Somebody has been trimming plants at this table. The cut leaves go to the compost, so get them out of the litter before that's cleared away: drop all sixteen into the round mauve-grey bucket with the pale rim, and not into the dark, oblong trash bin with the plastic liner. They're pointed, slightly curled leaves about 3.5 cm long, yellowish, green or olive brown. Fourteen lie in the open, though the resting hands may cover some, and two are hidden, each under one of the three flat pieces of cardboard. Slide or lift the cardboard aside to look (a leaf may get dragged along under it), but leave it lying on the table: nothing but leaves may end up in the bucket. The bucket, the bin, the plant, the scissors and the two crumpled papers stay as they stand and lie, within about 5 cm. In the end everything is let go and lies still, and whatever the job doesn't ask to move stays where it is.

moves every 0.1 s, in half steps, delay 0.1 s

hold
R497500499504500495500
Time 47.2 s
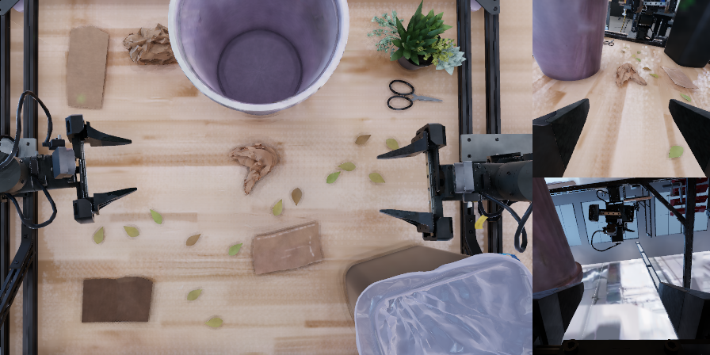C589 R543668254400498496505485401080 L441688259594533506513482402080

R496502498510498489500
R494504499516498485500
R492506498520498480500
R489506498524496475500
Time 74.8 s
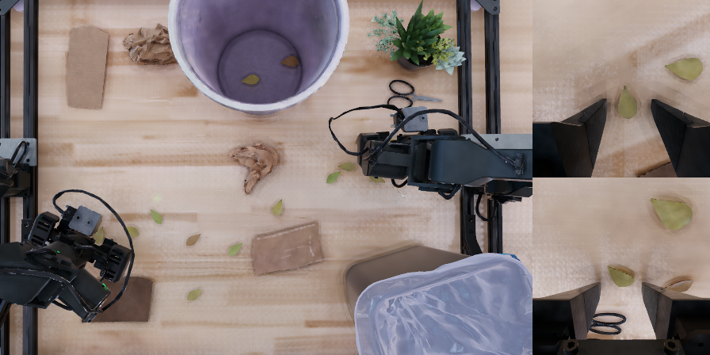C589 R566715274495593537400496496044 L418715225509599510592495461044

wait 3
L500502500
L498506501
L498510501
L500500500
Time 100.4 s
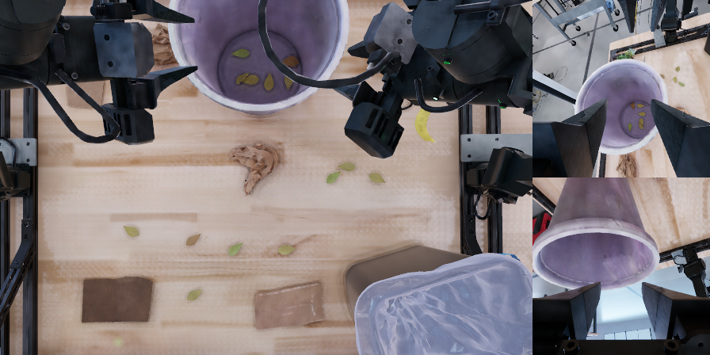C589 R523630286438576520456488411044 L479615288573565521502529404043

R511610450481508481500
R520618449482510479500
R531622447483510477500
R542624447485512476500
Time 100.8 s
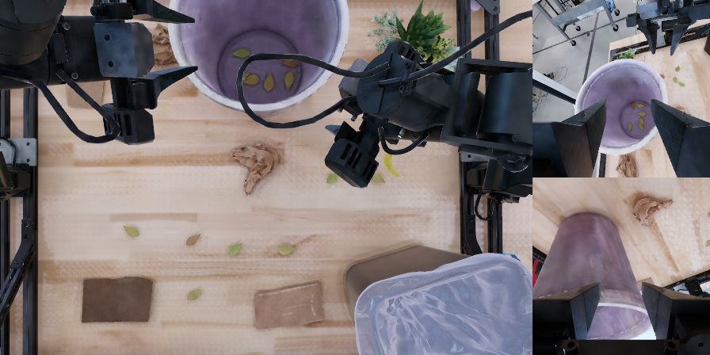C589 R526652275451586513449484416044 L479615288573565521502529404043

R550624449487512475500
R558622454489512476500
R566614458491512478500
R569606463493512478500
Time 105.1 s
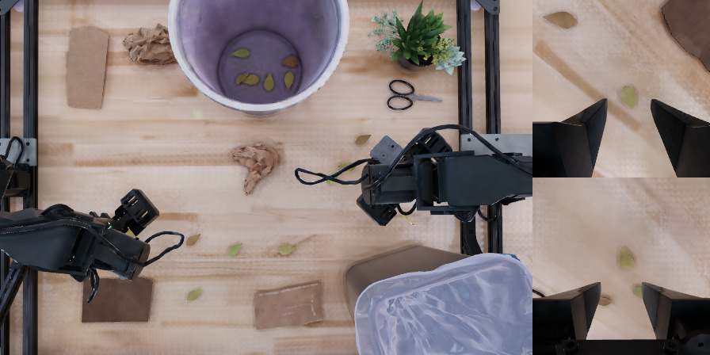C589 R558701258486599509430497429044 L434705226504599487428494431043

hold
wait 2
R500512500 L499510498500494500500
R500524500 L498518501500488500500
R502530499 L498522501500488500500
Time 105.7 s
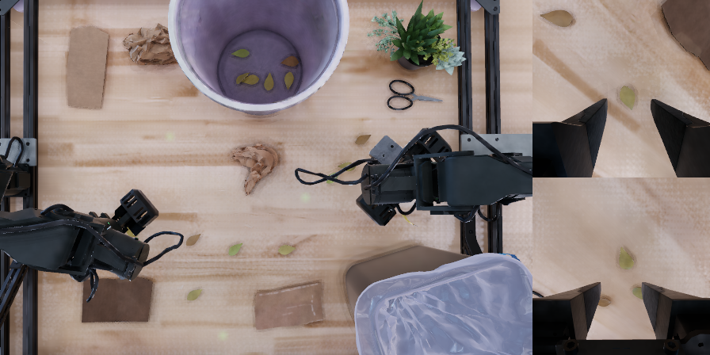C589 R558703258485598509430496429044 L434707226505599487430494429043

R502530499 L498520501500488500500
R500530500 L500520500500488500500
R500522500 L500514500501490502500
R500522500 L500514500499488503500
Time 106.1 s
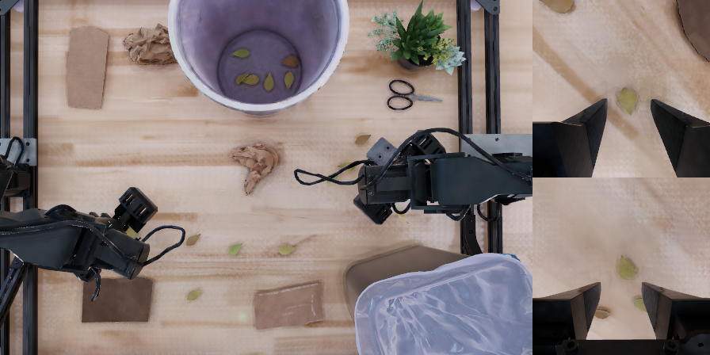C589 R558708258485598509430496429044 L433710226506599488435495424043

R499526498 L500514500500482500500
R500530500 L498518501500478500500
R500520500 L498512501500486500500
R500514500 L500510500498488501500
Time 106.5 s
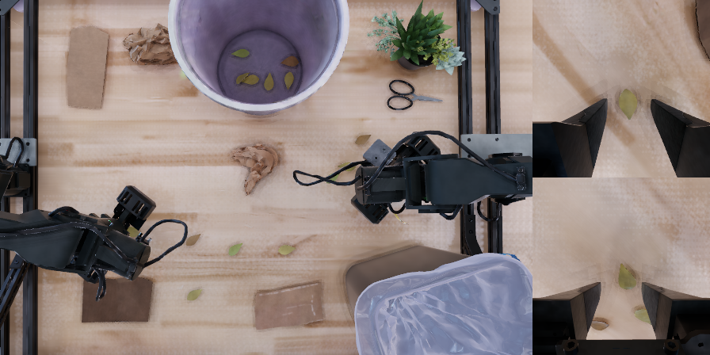C589 R558713257485598509430496428044 L433713227507599489444495417043

R502514499 L500512500500486500500
R503510501501500497460 L500510500500490500460
R500504500501500497460 L500504500500498500460
R500500500499500498469 L500502500500502500469
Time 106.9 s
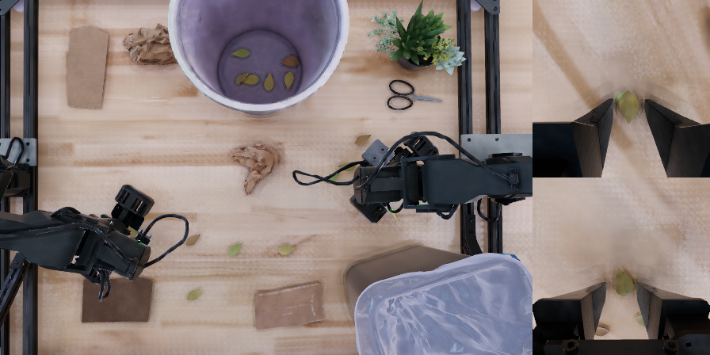C589 R558715258486599510430497429025 L434715227508599489450495413024

R500500500500500500483 L498502501501500502483
R500500500500500500484 L498502501501500502483
R502500499500500500484 L500500500498500501484
R500478500 L498478501
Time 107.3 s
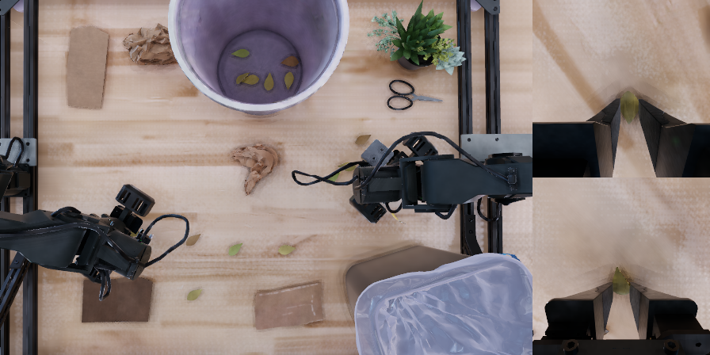C589 R558715258486599510430497429017 L434715227508599490450495414017

R502454499 L500454500
R499426498 L501426528
R497412499 L499412555
R497442499 L499442543
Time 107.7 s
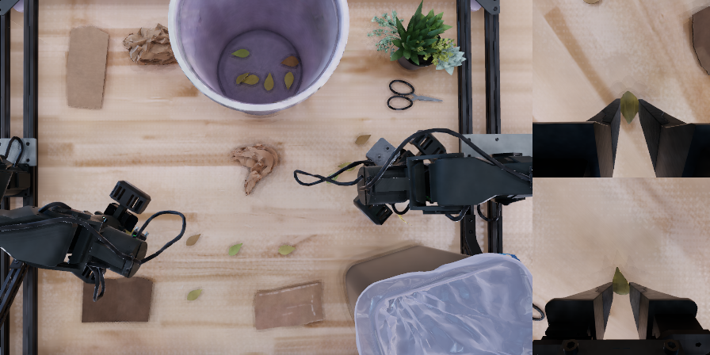C589 R558705257487599509430497428017 L434704230507599489450494413017

R500480500 L499480513
hold
hold
hold
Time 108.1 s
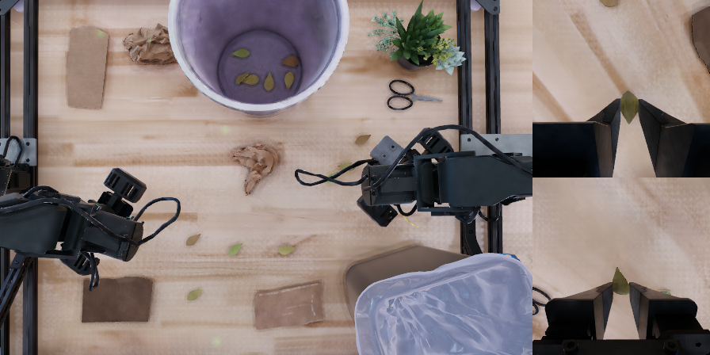C589 R558700257487599509430497428017 L434700233507599488450494414017

hold
R498472501502502503490 L501472502501496494490
R498446501503502508490 L502446503504492491490
R498418501504502514490 L516416518504486483490
R501404502505502516490 L525404532504484481490
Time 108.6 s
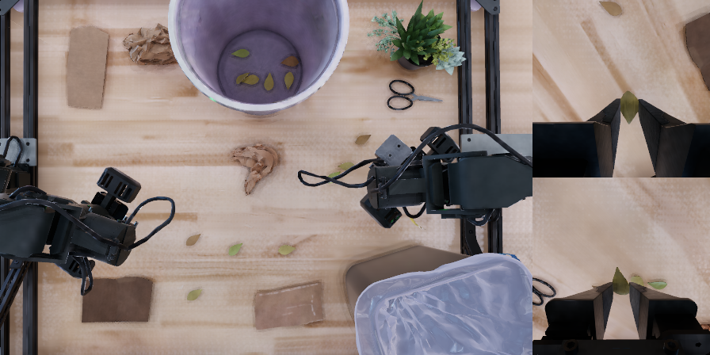C589 R558693257483598511430495429017 L434692234512599490453497412017

R492404505505502516490 L537404547503482479490
R489412512506504513490 L544412558504482481490
R481422522505504511490 L550420568504482481490
R473426532504502514490 L552426571506484480490
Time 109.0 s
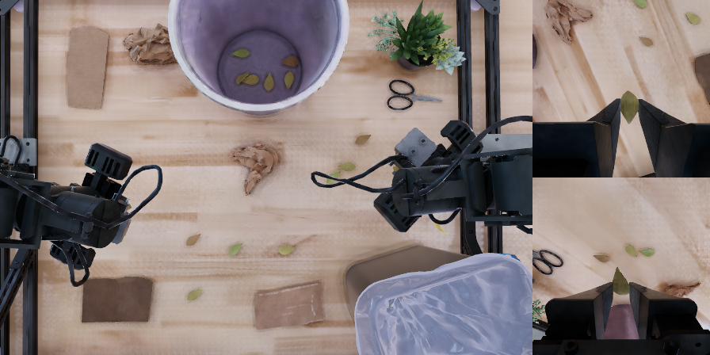C589 R556675259473595515429491431017 L443674243527596494464504407017

R465434539504502514490 L557434575506484480490
R462438541505502511490 L557438575504484481490
R455440548505502511490 L559438578504484481490
R451440553504502514490 L559440578504482481490
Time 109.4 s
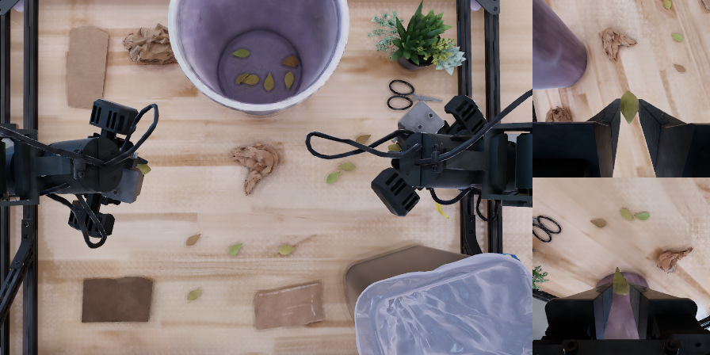C589 R549662267465592518428486431017 L454661258540592501477512403017

R445440559505502516490 L559440578504482481490
R439440565506504517490 L558440577503484479490
R435440570506504517490 L558438577503484479490
R434440571506504517490 L559438578506484480490
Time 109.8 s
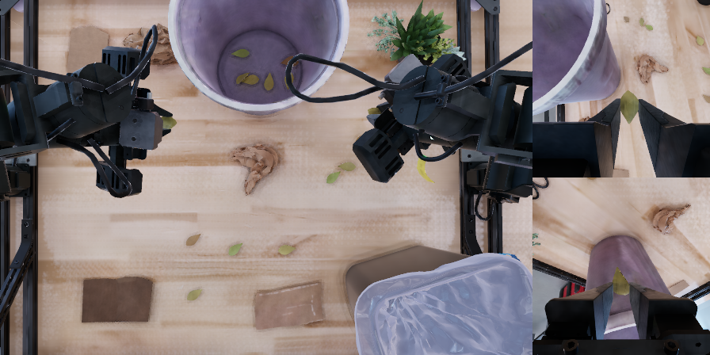C589 R537650279456587522429481433017 L466650274551585509491516402017

R434440571506502517490 L559440578504484481490
R434440571506502517490 L559440578504484481490
R432440572505502518490 L559440578504482481490
R432438572505502518490 L559440578504482481490
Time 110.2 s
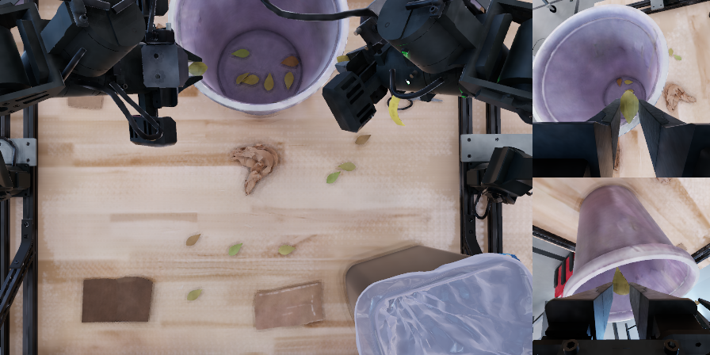C589 R524639293447580527430475433017 L479638290561577518504519402017

R444450561504504514490 L549448566504486483490
R456460550505502511490 L539458554503488486490
R477480524503502505516 L522480527502494492516
R494492509501500502516 L507494507501498497516
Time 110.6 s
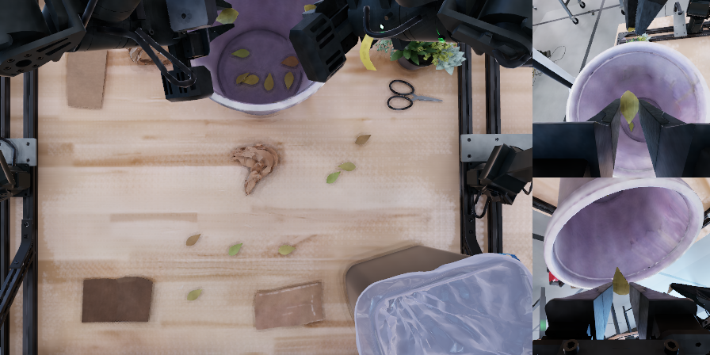C589 R513630305440574530431471434017 L488630302567570525515520403017

R499500498500500500514 L500502500501500502513
hold
hold
hold
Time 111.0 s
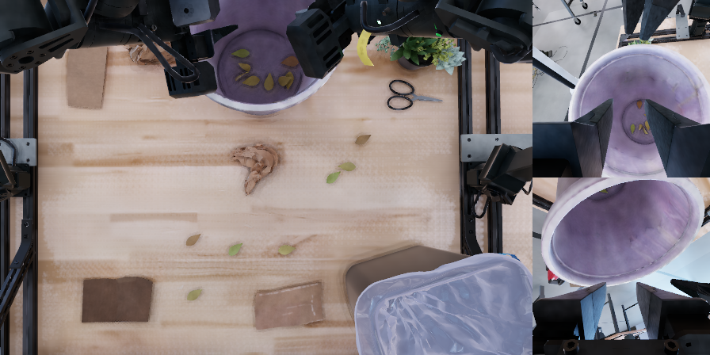C589 R513630305440574530431471434032 L489629303567570526516521403031

hold
R521482477506490498512 L488482470504508500513
R543460452512478497512 L472460442509516499513
R559444432518470498508 L464442417511524498508
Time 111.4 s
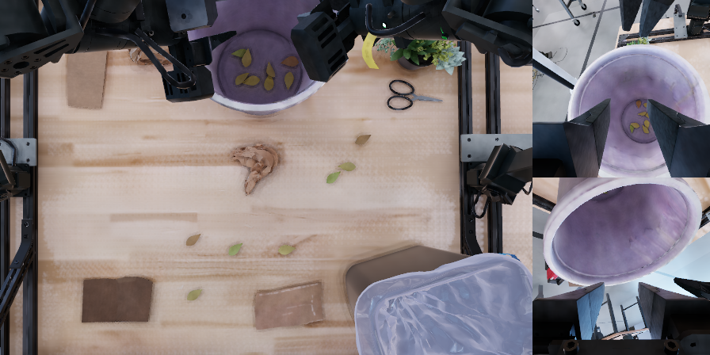C589 R517627301439574529435474428042 L486626297568569524511523403043

R562438425519468497500 L460438411512526500500
R538462455512480500500 L475460445507516500500
R515488486504494500500 L491486482502506499500
L500502504
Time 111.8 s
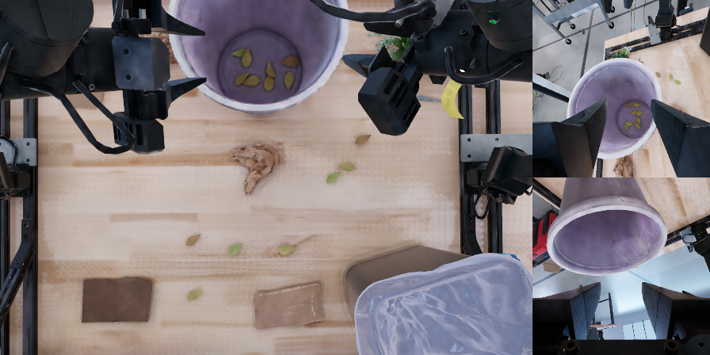C589 R524618292435572525447481417044 L481617286571567519499528404043

hold
hold
hold
hold
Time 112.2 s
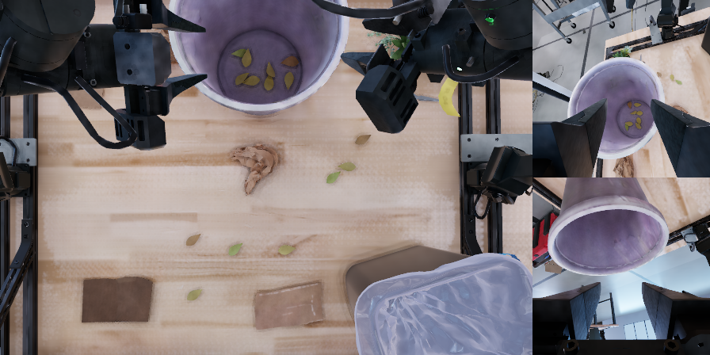C589 R524618292435572525447481418044 L481618286571567519500528404043

L503506493501502502500
L513520475500508507500
L528546447497516514500
L536566415497522521500
L540586384498530527500
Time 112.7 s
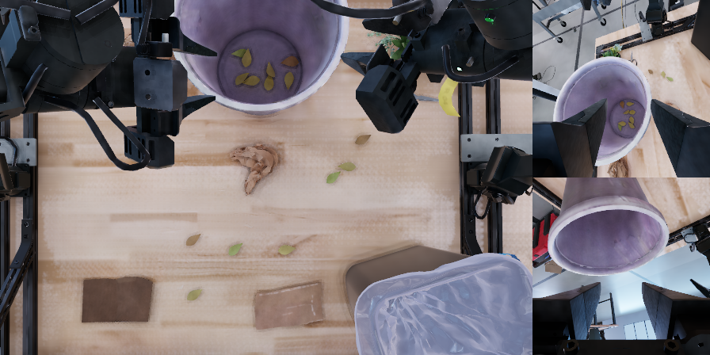C589 R524618292435572525447481418044 L485623279568572513491526404043

L535602357499536532500
L522616337502542537500
L503624318504546540500
L479630307510548541500
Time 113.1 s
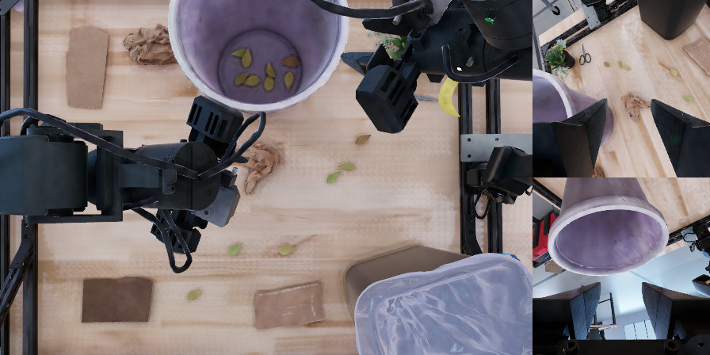C589 R524618292435572525447481418044 L490644249551586497461521410043

L452634305513550544500
L425634311518552543500
L400628324523554540500
L381622339525554536500
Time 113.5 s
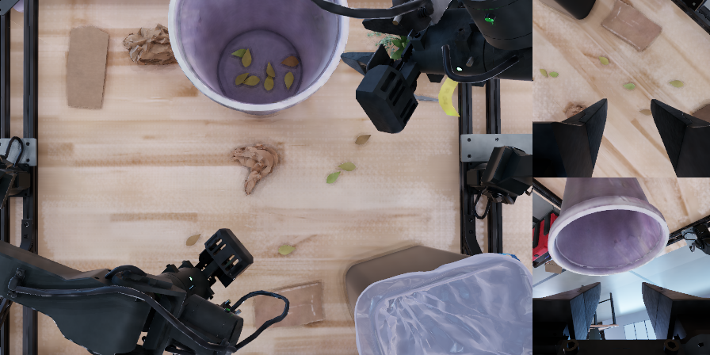C589 R524618292435572525447481418044 L478670210522597494427512433043

L368614363529552534500
L361604389529550531500
L364590416529546524500
L372576437529540519500
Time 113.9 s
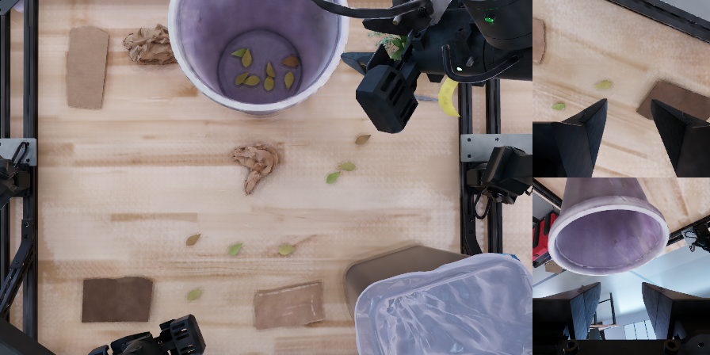C589 R524618292435572525447481418044 L451692184499600509406503465043

L388564455526536514500
L409550472521530510500
L432536486517522508500
L461520491510512505500
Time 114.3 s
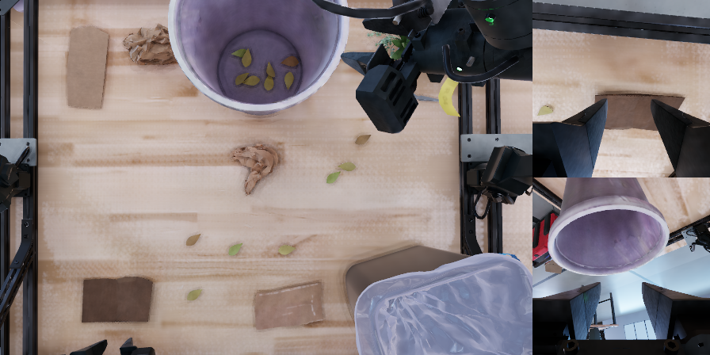C589 R524618292435572525447481418044 L428704176494596527401497490043

L486508497
hold
hold
hold
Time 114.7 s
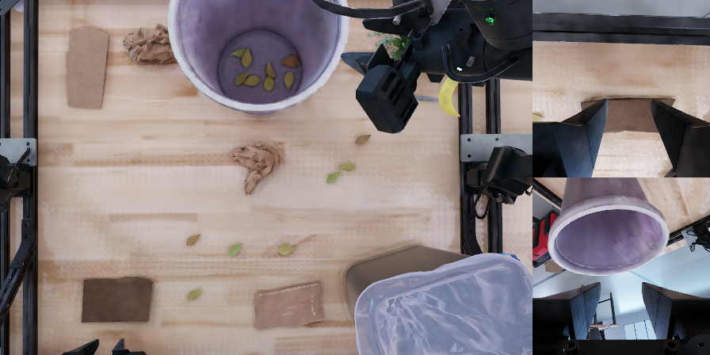C589 R524618292435572525447481418044 L426705176494595529400496491043

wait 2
L500512500500500500536
L500524500500500500536
L500530500500500500524
L500522500500500500506
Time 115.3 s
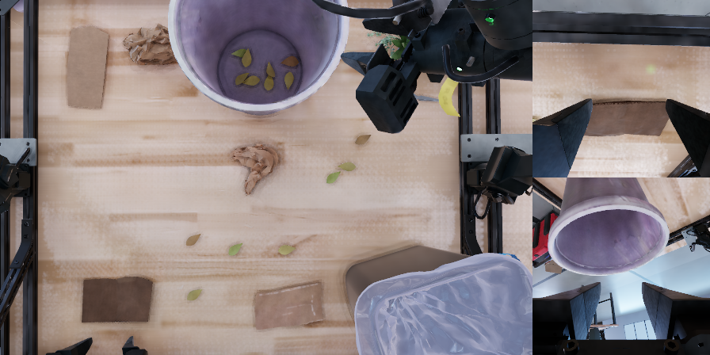C589 R524618292435572525447481418044 L426708176494595529400496491076

L500522500
L500524500
L498524501
L500518500
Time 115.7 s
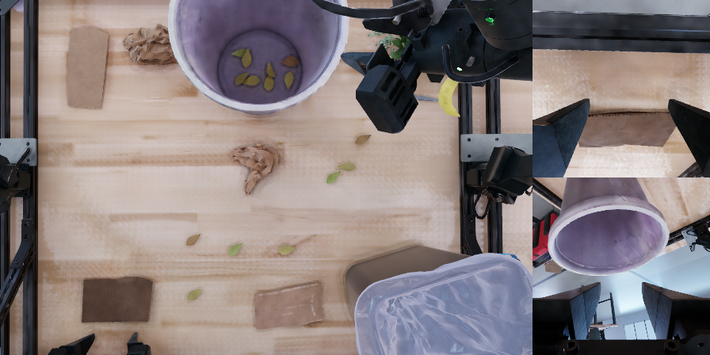C589 R524618292435572525447481418044 L426713176494595529400496491079

L499510513
L501504523
L500502531
L500502531
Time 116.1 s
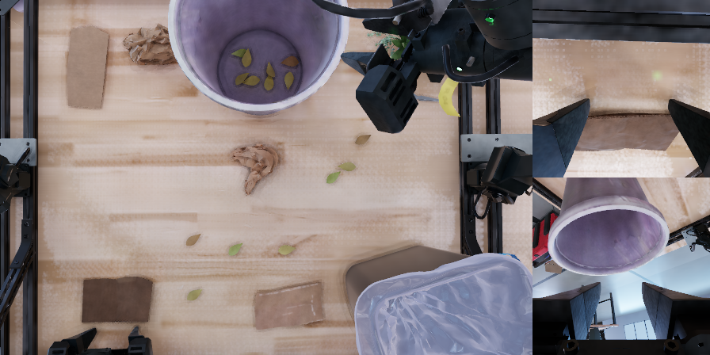C589 R524618292435572525447481418044 L426714179494595529400496491079

L501500528
L500500526
L499500529
L500502531
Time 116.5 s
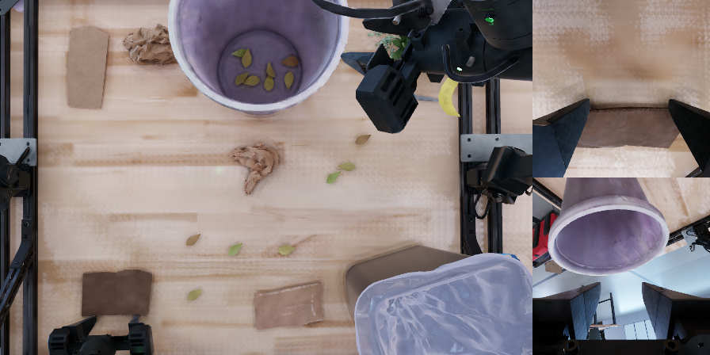C589 R524618292435572525447481418044 L426714185494595529400496491079

L499502529
L500500526
L501500528
L501500528
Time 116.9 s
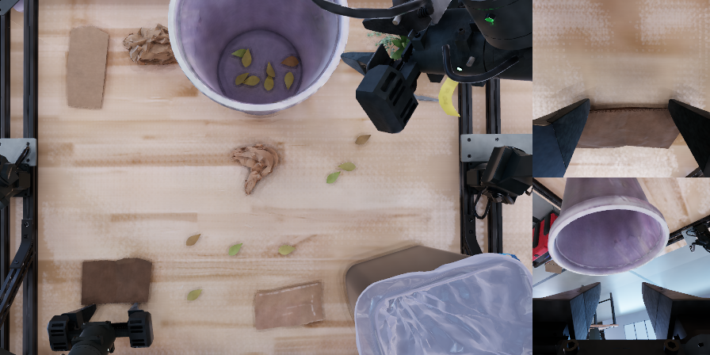C589 R524618292435572525447481418044 L425714192494595529400496491079

L499502529
L499500529
L499500529
L501500528
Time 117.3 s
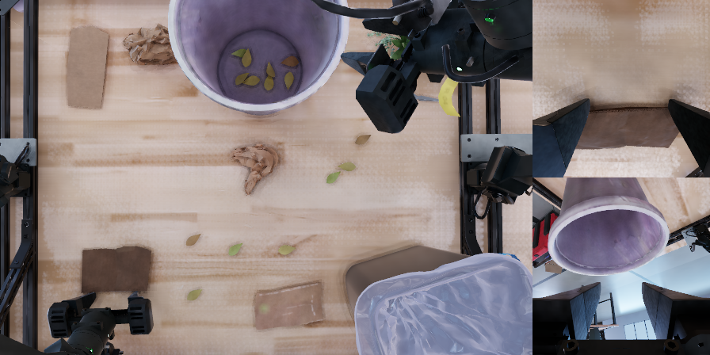C589 R524618292435572525447481418044 L425714197494596529400496491079

L499502529
L499502529
L498500530
L499500529
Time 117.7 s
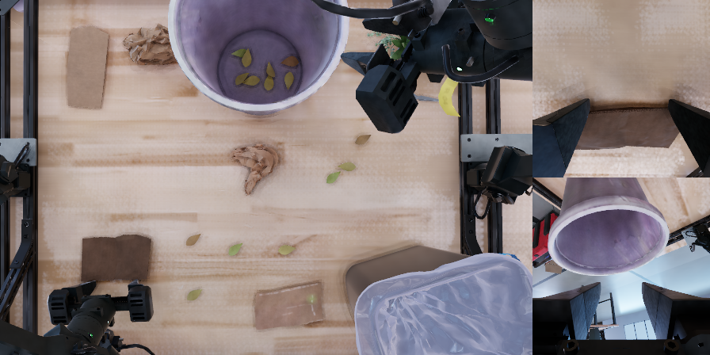C589 R524618292435572525447481418044 L425714202494596529400496491079

L501500528
L501502528
L499500529
L499500529
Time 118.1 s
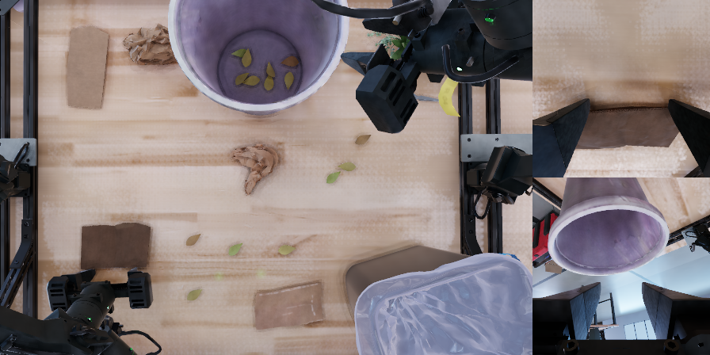C589 R524618292435572525447481418044 L425714208493596529400496491079

L501500528
L501482494
L500464460
L502466454497500499473
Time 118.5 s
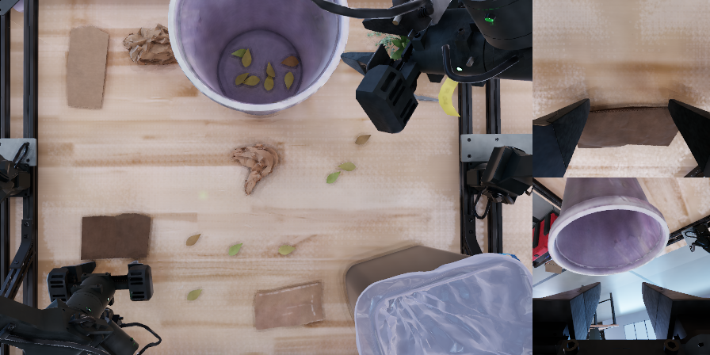C589 R524618292435572525447481418044 L425712210494596529400496492079

L501482471500500500473
L501492483500500500483
L502492480
L500490486
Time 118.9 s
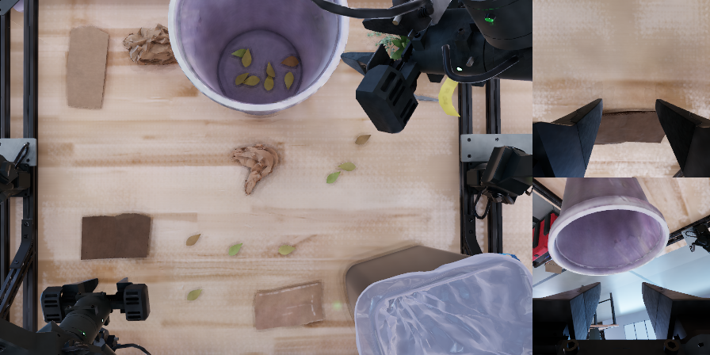C589 R524618292435572525447481418044 L425708204494596528400496492053

L500492486
L500494488
L500494488
L500494488
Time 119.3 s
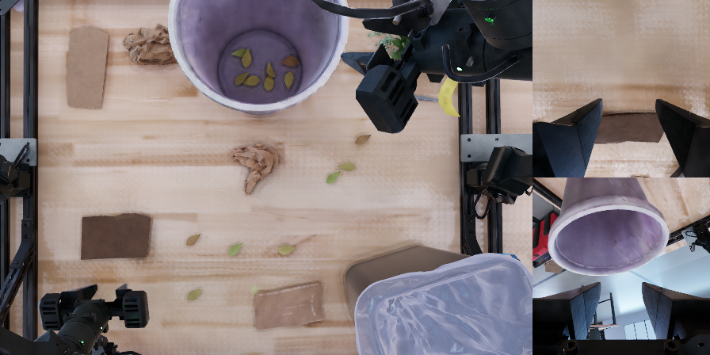C589 R524618292435572525447481418044 L426707201494596528400497492053

L501496490
L501496490
L501496490
L501494490
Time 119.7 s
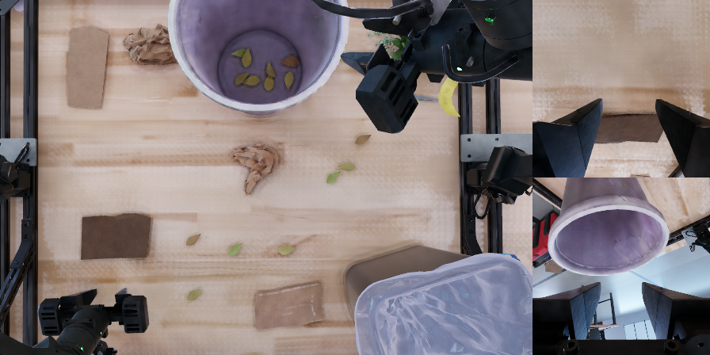C589 R524618292435572525447481418044 L426706199494596528400497492053

L501496490
L500496493
L502496492
L502494492
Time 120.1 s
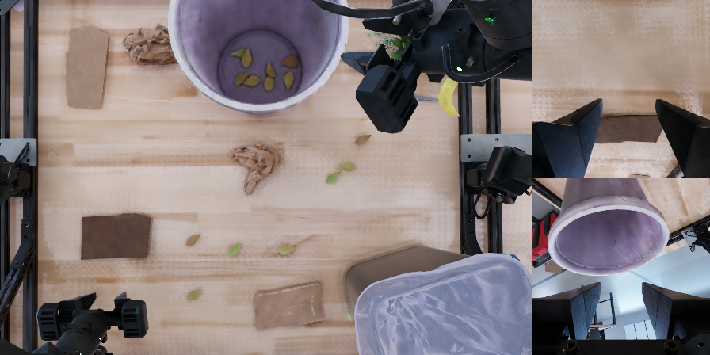C589 R524618292435572525447481418044 L426705198494596528400497492053

L500494488
L499496491
L500498496
hold
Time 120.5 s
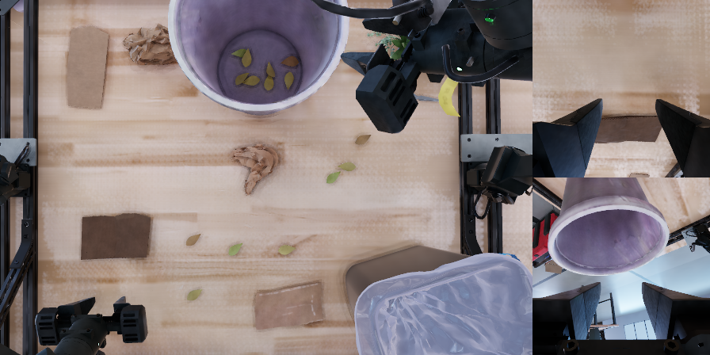C589 R524618292435572525447481418044 L426704196494596528400497492053

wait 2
R497506492501494497500
R497522476505482490500
R495546451510466479500
R498568430517450470500
R505584414519438467500
